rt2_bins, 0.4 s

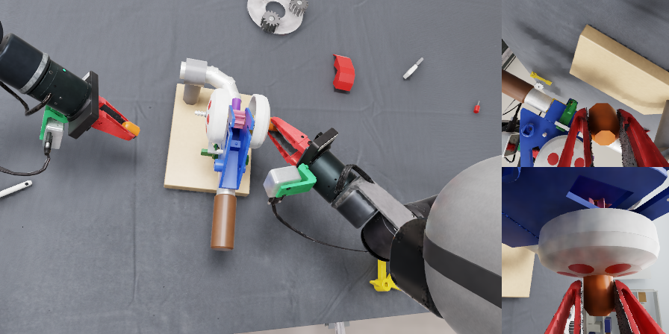R 391 4 185, 79 58 -19, 26 -3 97, 20. L 417 236 122, -23 -74 -64, 90 9 -43, 19. Camera 153 198 700, 31 -25 -92, -10 -97 24

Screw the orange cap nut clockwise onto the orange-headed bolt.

0 128 128 128 128 128 128 255 129 117 141 94 145 139 255
